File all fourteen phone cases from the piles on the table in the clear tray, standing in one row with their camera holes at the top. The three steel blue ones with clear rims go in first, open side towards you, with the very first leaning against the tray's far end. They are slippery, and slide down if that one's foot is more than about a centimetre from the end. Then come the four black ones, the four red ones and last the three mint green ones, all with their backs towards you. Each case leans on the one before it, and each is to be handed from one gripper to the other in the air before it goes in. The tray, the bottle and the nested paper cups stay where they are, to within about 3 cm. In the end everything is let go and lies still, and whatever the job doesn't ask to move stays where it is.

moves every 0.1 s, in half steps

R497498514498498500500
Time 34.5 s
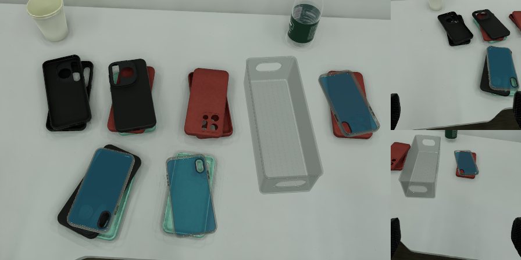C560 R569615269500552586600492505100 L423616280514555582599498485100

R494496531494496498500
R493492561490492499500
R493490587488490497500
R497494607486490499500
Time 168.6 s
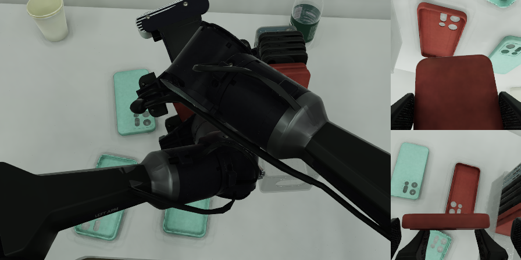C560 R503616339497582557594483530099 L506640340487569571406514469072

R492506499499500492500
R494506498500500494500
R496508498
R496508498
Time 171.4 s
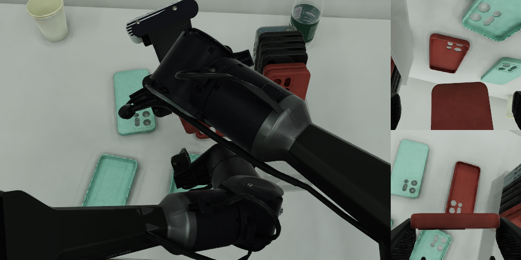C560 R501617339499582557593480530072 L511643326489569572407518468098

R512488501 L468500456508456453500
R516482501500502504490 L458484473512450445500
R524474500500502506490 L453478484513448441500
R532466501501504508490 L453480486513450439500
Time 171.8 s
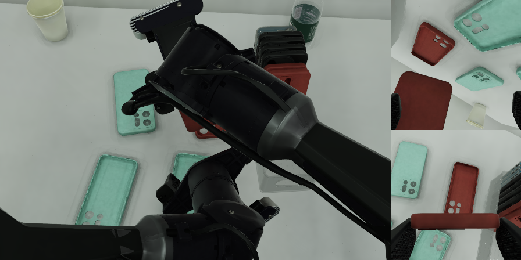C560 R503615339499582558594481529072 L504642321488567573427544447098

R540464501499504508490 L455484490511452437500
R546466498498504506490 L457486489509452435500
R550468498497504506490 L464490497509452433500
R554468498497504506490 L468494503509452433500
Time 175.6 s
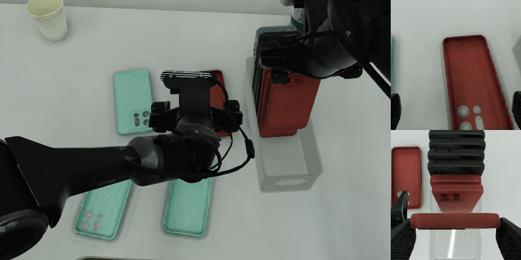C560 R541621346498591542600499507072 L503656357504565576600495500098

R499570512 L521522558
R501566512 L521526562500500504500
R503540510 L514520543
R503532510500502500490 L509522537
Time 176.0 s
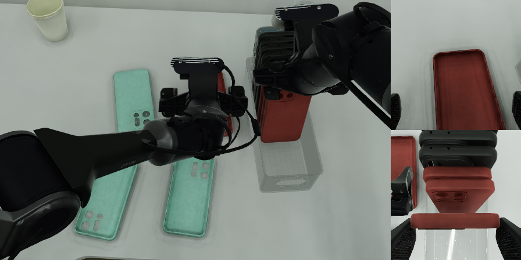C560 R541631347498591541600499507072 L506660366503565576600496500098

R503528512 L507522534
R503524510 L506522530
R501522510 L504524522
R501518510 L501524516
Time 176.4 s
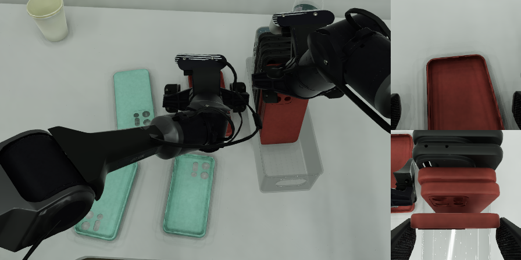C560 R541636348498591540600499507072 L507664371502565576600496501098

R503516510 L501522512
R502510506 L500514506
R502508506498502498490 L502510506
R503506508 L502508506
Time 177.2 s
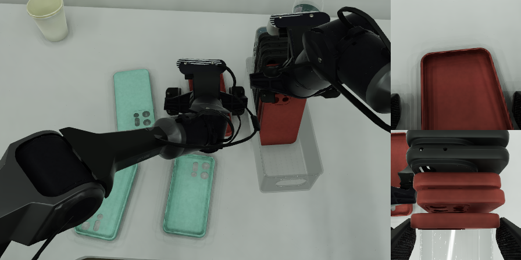C560 R541638350498592539600499507072 L507670373502566575600497500098

R503500508 L500500504
R502500506 L500496502
R502500506 L500496502
R502500506 L502496502
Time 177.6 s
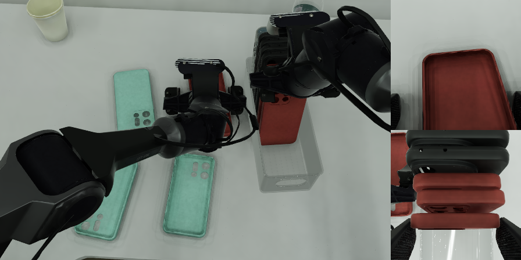C560 R541638350498592538600499507072 L507671374502566575600497500098

R502500506 L502496502
R502500506
R502500504
hold
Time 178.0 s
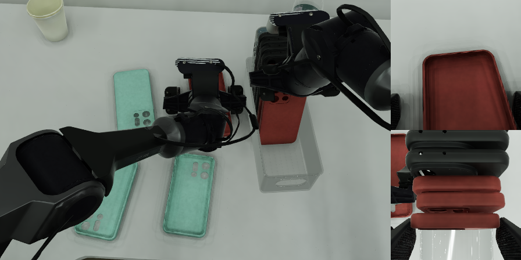C560 R541638351498592538600499506072 L507670374502566575600497500098

hold
hold
R502500502498500500529 L500498500500500500464
R502500500498500500529 L500500500500500500464
R500500498500500500519 L500500500500500500478
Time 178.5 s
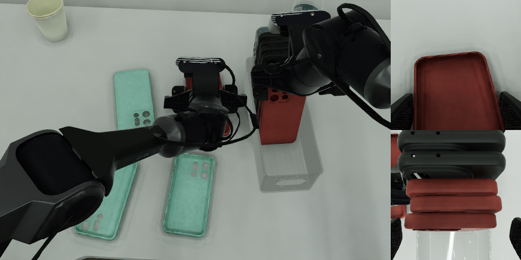C560 R542639351499593538600499506098 L507670374502565576600496500074

R496496496 L498502498500500500489
R496494496 L498502498500500500489
R496496496 L498502498500500500489
R496496496
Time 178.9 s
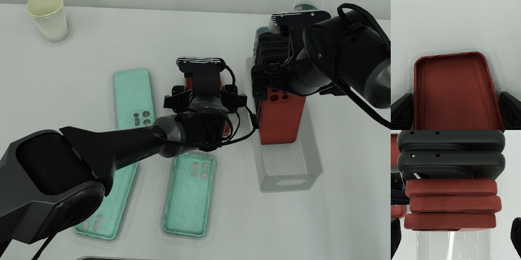C560 R542639351499593538600499506099 L507670374503565576600496500074

R497484492 L498484498
R499472486 L498464498
R496452472500500498500 L474438496492492499490
R491436459502498494500 L449416492486486495490
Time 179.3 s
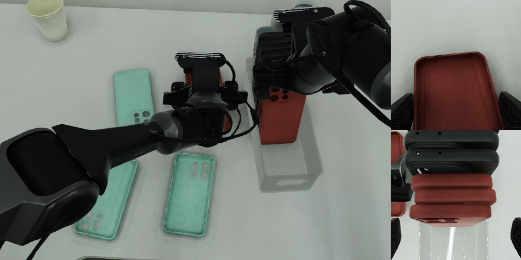C560 R542635349499593538600498506099 L507665373503567574600495500074

R473436440513494483500 L414416481477478492490
R460440427524490476500 L387424473469472490490
R451450418534486473500 L382438453461470485490
R447454418540482475500 L386444435454470480490
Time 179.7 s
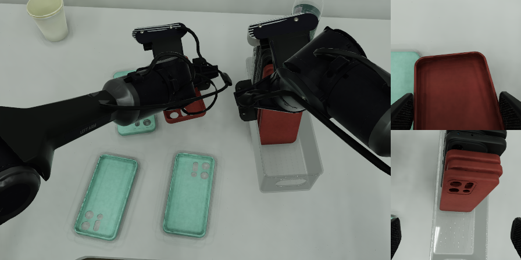C560 R534625337508586550598484513099 L490652369498578562598489517074

R443452422547476482500 L422450410450474472490
R438448427551470490500 L455454393447478464490
R436450427552464498500 L504456377446484458490
R432450427550462504500 L536456371446490452490
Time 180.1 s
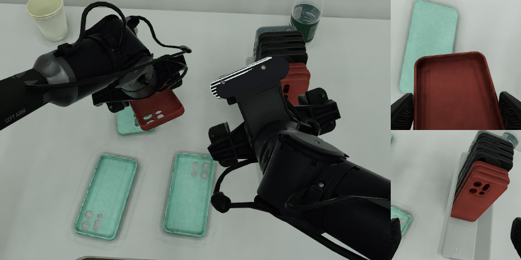C560 R524617323502568573593471525099 L482643352507592538591478535074

R432454425545458510500 L560452373448496452490
R432458423541456515500 L572448376450500452490
R434466423536454517500 L573446388456504457490
R434472425534454517500 L572446398461506461490
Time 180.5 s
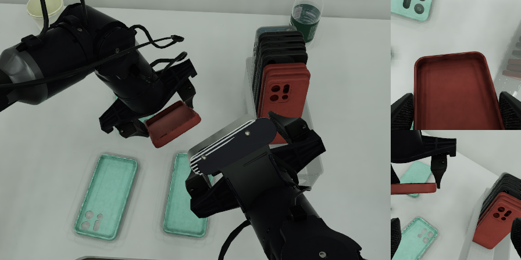C560 R513610311477549584586470541099 L492636335530594515583466544074

R440488455523464514500 L560454419471508470490
R449502484515474513500 L549460436478508476490
R461512513509486507500 L533470461489506485490
R472522528502494502500 L520480478495504490490
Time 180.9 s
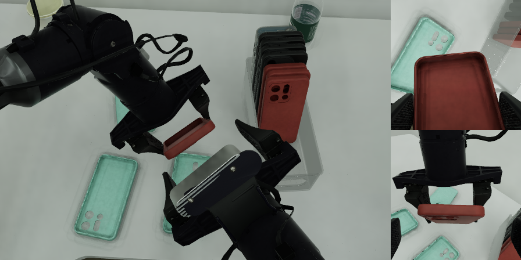C560 R504609308460539583581472552099 L498632326540591504580463547074

R483528536 L513484487498504494490
R487524533 L511486491500504496490
R490512523 L511488491
R493504513 L509488493
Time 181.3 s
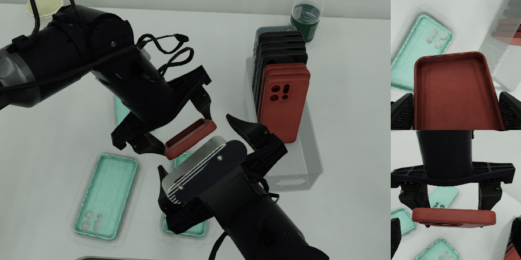C560 R502613311460540582580471553099 L499631325541591503580462547074

R497500508 L507488493
R499500508 L506492496
R499502508 L504496498
R498502506
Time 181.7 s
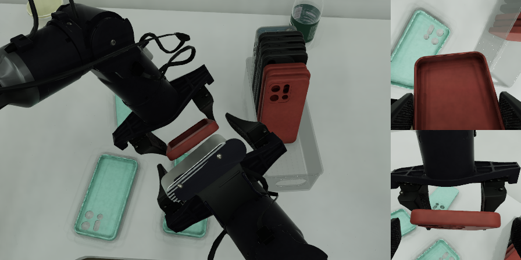C560 R502613312460540582580471553099 L500630325542591503580461546074

R498500504
hold
hold
hold
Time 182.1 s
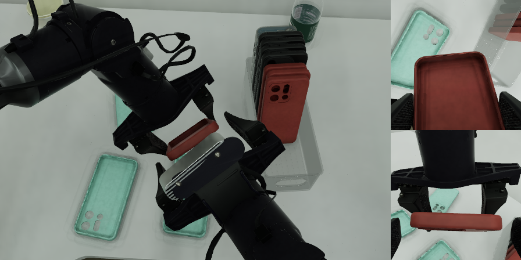C560 R502613312460540583580472552099 L500630325542591503580461546074

hold
R502500502500500500464
R502500502500500500464
R500500500500500500478
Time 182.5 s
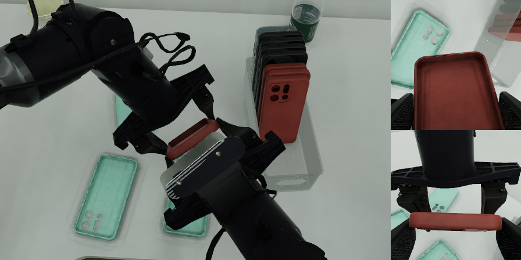C560 R502613312460540583580472552073 L500630325542591503580461546074

R500500500500500500491
R500500500500500500491
R500500500500500500491
L500500500500500500526
L500500500500500500526
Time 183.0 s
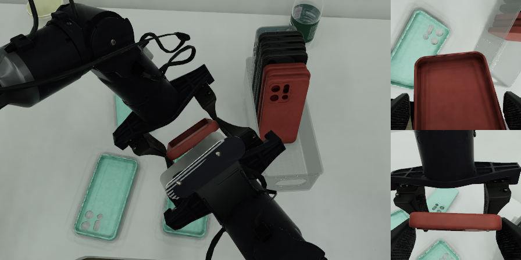C560 R502613312460540583580472552072 L500630325542591503580461546089

L494492502500500500517
L489484507
L475468516
L466456523
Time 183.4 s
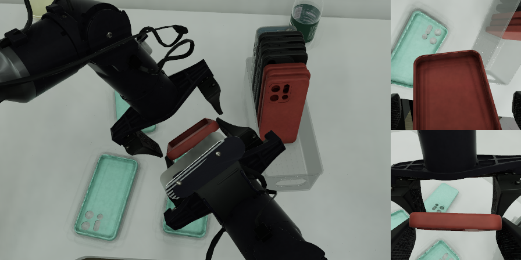C560 R502613312460540583580472552072 L499627326543590503580461544098

R515496511500508500490 L441470513507508509500
R528490522500514498490 L425488496516516521500
R560484543496530496490 L414518483523526530500
R587478559494544495490 L412542477523530536500
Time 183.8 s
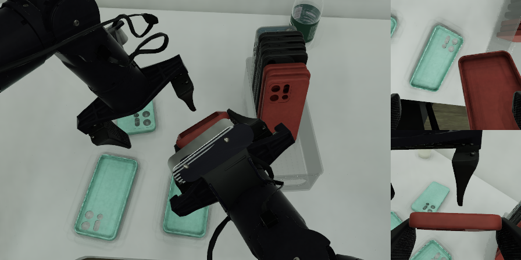C560 R507611317468541585585472545072 L488624325534594506588466534098

R612482565483554491490 L418560477523534536500
R625490562475560488490 L426570482525534534500
R624506550461556489490 L431574488525536532500
R618520541453552490490 L435576489525538530500
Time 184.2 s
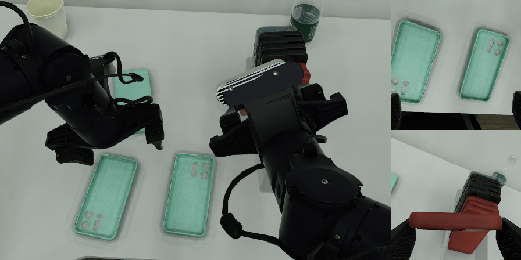C560 R527608328499554584594473518072 L475635320517598511598482512098

R595530530444542497490 L439574487522538526500
R574534524440532503490 L443572485520538524500
R548532526441520513490 L453562486516534519500
R531532530442510521490 L461552487513530515500
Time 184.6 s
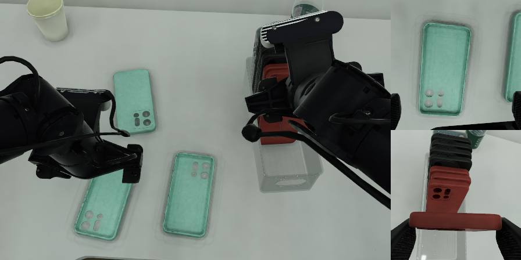C560 R540613334513578561598479505072 L466646316507598516599494490098

R513524541452500528490 L471538490511524511500
R504518546460494531490 L479530494509520509500
R497510542474492528490 L488518499506512505500
R495504535482490524490 L494510500504506502500
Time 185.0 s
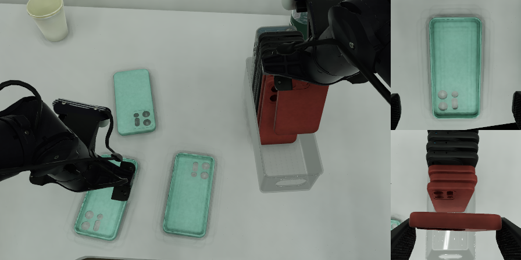C560 R542616341502590544600495507072 L463650315504598519598499481098

R493502519491492515490 L498504502
R493500507497494508490 L498504502
R494498500 L498504502
R494496498 L498504502
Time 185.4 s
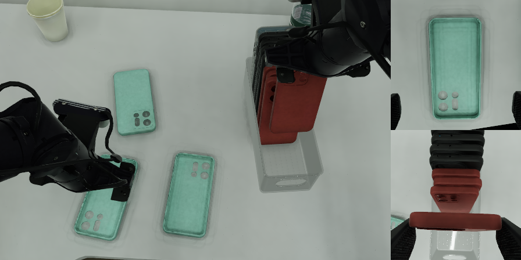C560 R542616343495591540600501509072 L463650315505598519598499480098

R494498500 L498504502
R494498500
R496496500
R498498500
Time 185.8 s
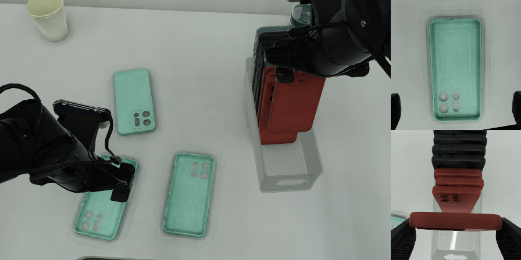C560 R542616343494591540599502510072 L463650315505598520598499480098

hold
hold
hold
R500514502 L500508502
R500530502 L500516506
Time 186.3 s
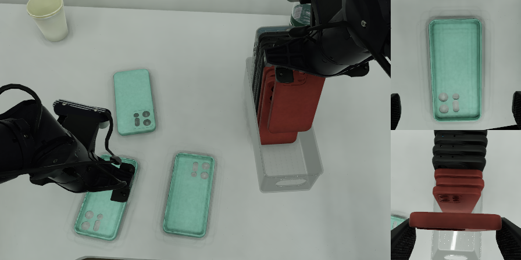C560 R541617344494591541599502510072 L463651315505598520598499479098

R500554504500502498490 L503532512
R500572504 L501546514
R500578504 L501560516
R500574506 L501564516500498502500
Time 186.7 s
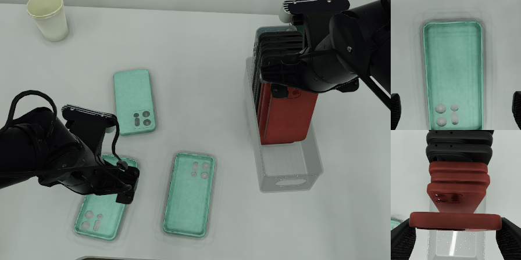C560 R541627344494591540599502510072 L464657317505598521598499478098

R498552504 L499548512
R498542506 L499542508
R500538506 L499540508
R500536504 L498536506
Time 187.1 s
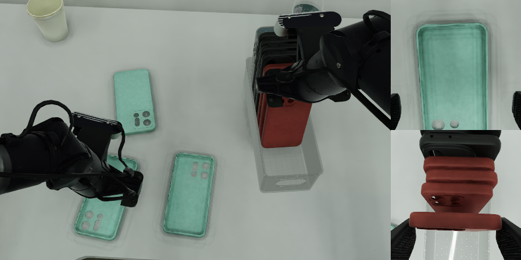C560 R541633345494591541599502510072 L464664318505598521597500478098

R500534504 L496534504
R502530506 L496530502
R502526506 L496528502
R503524508 L496526502
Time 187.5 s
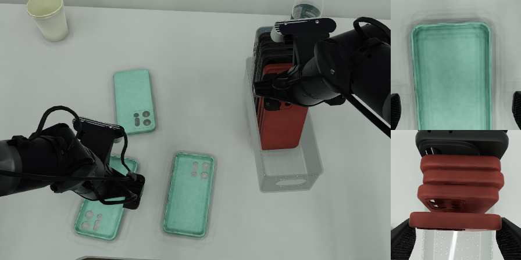C560 R541637346494591541599502510072 L464667319505598522597500478098

R503520508498502498490 L496524502
R504516506 L494520500
R503512508496500498490 L494520500
R503506510 L494520500
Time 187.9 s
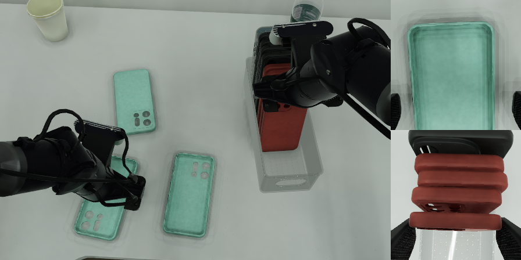C560 R541639347495592539600501510072 L464669319505597522597500478098

R502504506 L496518500
L496514500
L494510498
L494508498
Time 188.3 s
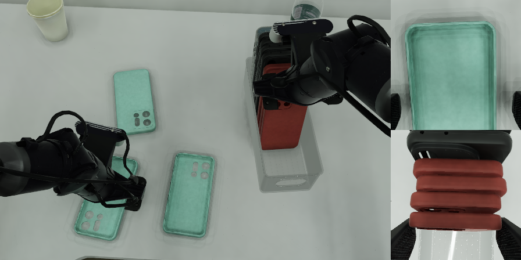C560 R541639348495592539599501510072 L464671319505597522598500478098

L494508498
L496508500
L496506498
L498504500
hold
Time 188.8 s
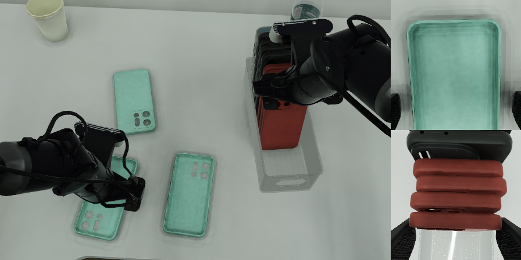C560 R541639348495592539600501510072 L464671319505598521598500479098

hold
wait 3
R500500500498502500528 L500500500500500498464
R500500500498500500528 L500500500500500498464
R500500500500500500519 L500500500500502500478
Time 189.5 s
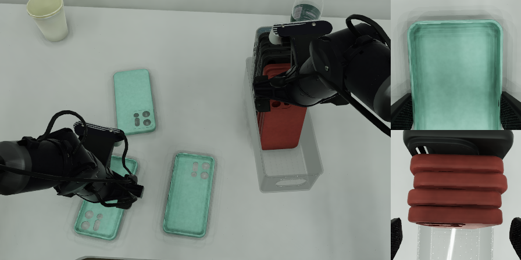C560 R541640347496593537600501510098 L464672319505598521598500479073

R498496502 L500500498500502500490
R498496504 L500500498500502500490
R498496504 L500500498500500500490
R498496502
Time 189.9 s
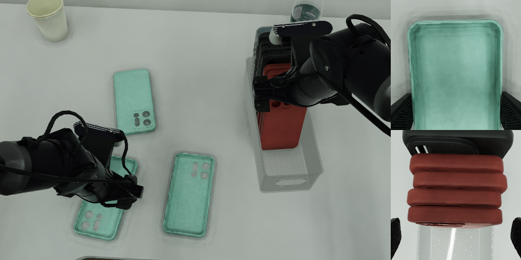C560 R541640347496593537600501510099 L464672319505598521598500479073

R500482496 L500482500
R501468490 L500466500
R498446470504498496500 L506438496494488495490
R494428448505496492500 L513418491487476491490
R482432421516486481500 L530414479476464480490
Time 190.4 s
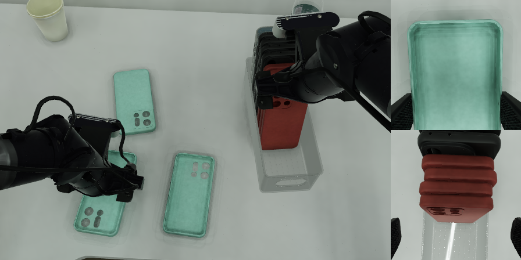C560 R541631343497591541599498511099 L465663318507598518599495487073

R472448398528476472500 L544420470468454473490
R467466388536466469500 L559426459459452467490
R465470394544460470500 L571428454457454463490
R460466403547456480500 L580426453453458460490
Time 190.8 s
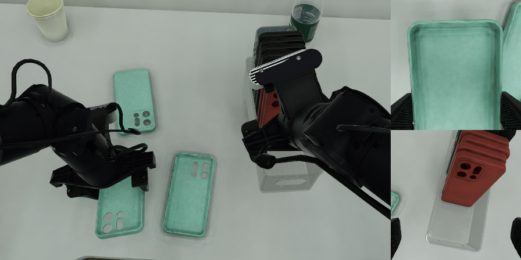C560 R535625325501582558593478529099 L474653313522598501597478514073

R458464409547452486500 L587424455452460456490
R457464411546450492500 L593420458452464452490
R457464411546446496500 L597418462452468450490
R457466411544446502500 L598410472452472448490
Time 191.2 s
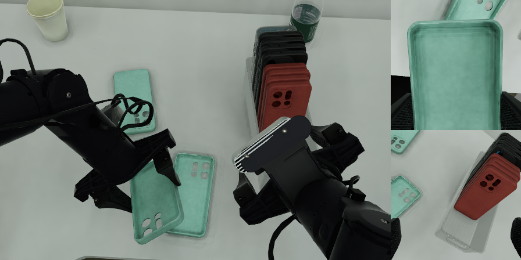C560 R528619310485565575580464548099 L489641306548586484583462541073

R457468411543444505500 L597408478451474446490
R457470413539444509500 L585410489456476447490
R457472415537444511500 L576414496462480451490
R451478442531454512500 L558428501473486462490
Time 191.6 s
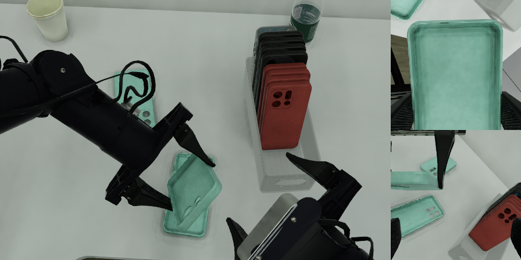C560 R521614296457547577564455562099 L503629305572565476563454563073

R445484466525464510500 L544440502479492470490
R446490496515478507500 L526462500488496481490
R449496516506488503500 L514476497493500489490
R458502526 L506484496498502494490
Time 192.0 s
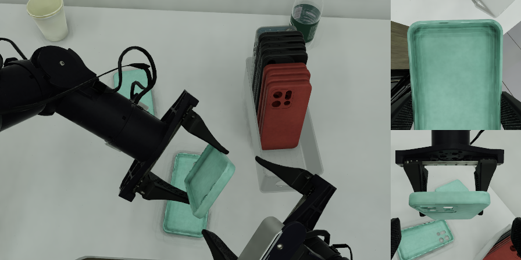C560 R512612294445538574557453567099 L507625306578557476556452568073

R466500527 L504488496
R480498520 L504488496
R489500511 L504490496
R497496506 L502490496
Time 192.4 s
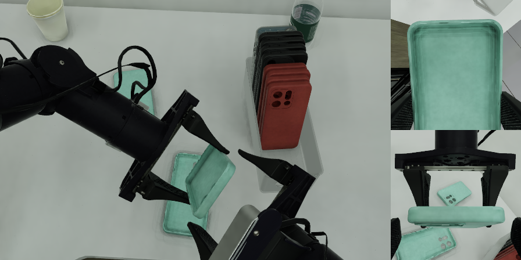C560 R509614297444539573556453568099 L507624305579556475556452568073

R498496506 L502492498
R498496504 L502496500
R498496504
R498498504
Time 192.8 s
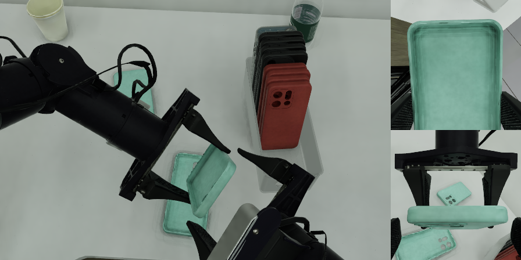C560 R508613297444539573556453568099 L507623305579556474556452568073

hold
hold
hold
hold
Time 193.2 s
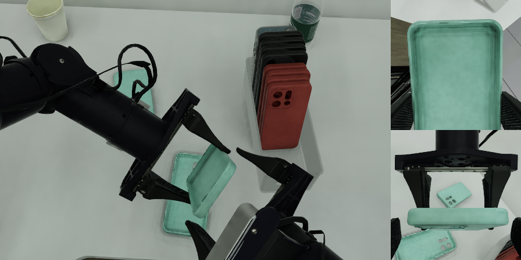C560 R508613297444539573556453568099 L507623305579556474556452568073

R502498502500502498464
R502500502500502498464
R502500502500500498478
R502502500500500498491
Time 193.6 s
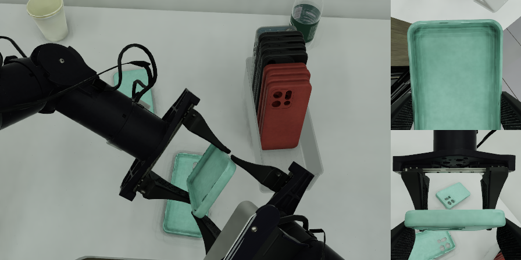C560 R508613297445539574557453567074 L507623305579556474556452567073

R502502498500500498491
R500502498500500500491
L498500500500500500527
L498498500500500500527
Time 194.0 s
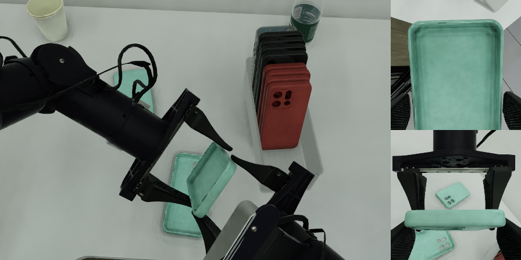C560 R508613298445539574557453567074 L507623305579556474556452567081

L488494505500500500518
L479488508
L461480515502502502500
L448474522506504505500
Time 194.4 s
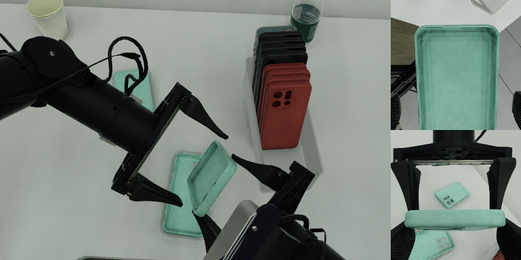C560 R509613298445539574557453567074 L504622308579555474556452568098

R511496513498508500490 L460496525518514519500
R522488528498518500490 L478522526527522530500
R547478554494536502490 L494546529531528538500
R566466577490552505490 L504562530533530541500
